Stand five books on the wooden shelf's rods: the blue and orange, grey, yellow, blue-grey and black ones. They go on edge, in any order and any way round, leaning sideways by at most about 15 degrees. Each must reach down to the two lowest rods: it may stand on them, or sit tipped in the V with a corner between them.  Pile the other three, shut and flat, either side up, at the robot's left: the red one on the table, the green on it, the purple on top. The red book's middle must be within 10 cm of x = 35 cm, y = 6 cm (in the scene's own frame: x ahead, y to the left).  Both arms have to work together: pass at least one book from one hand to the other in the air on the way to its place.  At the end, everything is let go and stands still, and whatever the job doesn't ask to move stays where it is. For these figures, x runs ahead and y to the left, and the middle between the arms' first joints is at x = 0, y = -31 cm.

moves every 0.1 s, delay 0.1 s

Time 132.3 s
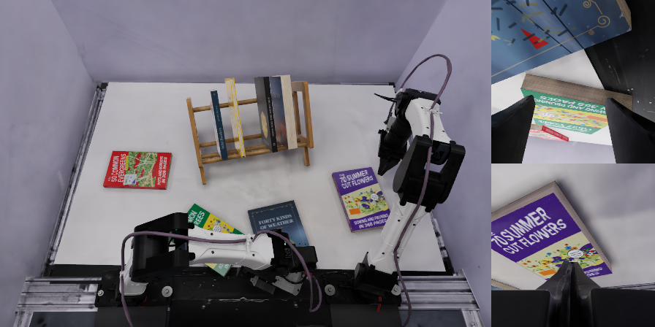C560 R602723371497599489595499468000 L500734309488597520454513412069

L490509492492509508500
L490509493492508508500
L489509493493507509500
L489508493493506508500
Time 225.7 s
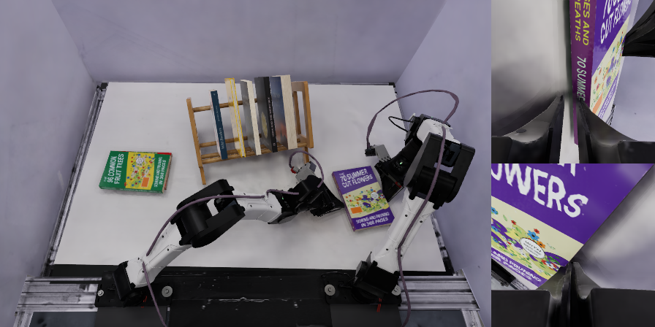C560 R608739356463589473574546549000 L573736352578549539550414506018

R479504495497501508500 L498495497500499495513
R479504494496501508500 L498493497499499496521
R477504493496501509500 L497494497499499498516
R476504493496501510500 L497493497499499500523
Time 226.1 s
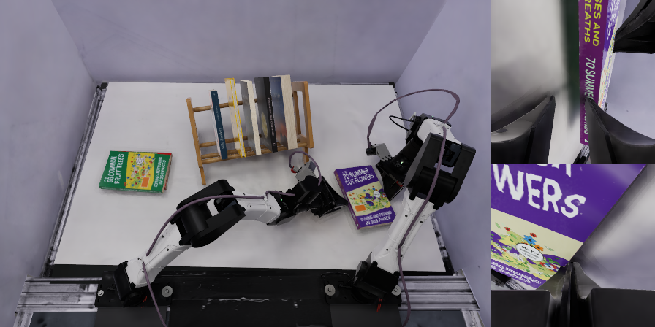C560 R609739357465590474575544550000 L573734352580544540546411506038

R474504492495502510500 L496494497499499501515
R474504492495502511500 L496493497499500501522
R473504491495502511500 L496495497498499502514
R473504491495502511500 L498494497498500501513
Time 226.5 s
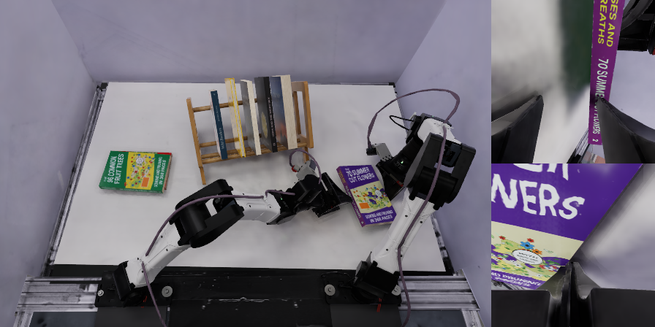C560 R609739357465590474575544550000 L574732352581542540544410505061

R474504491495502511500 L499497496498500500505
R474504491495502511500 L501495495499500498500
R474504492495502511500 L504495494499500497500
R473504492495502511500 L506493494499501495494
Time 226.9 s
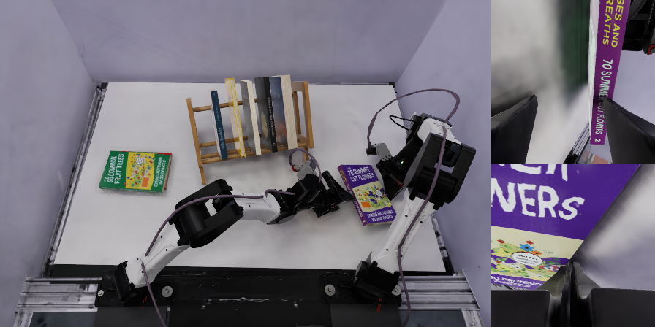C560 R609739357465590474575544550000 L574731352581542540544410505064

R474504491495502511500 L508492493499501493494
R474504491495502511500 L511489494500501491490
R474504491495502511500 L514487494500501489495
R474504491495502511500 L516485495500501487492
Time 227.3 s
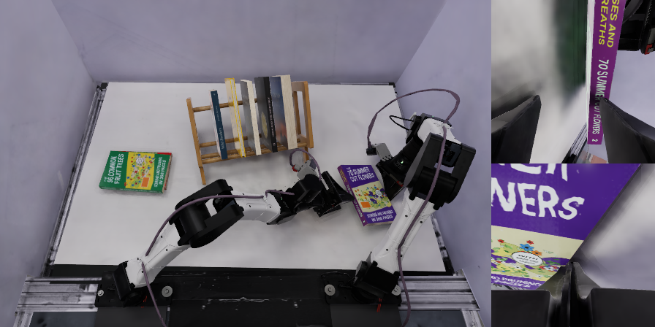C560 R609739357465590474575544550000 L575730352582540540541409506054

R474504491495502511500 L517484496501501486495
R473504491495502511500 L518482497501501486492
R472504491495502511500 L518481497501500486495
R472504491494502511500 L517472498501500488508
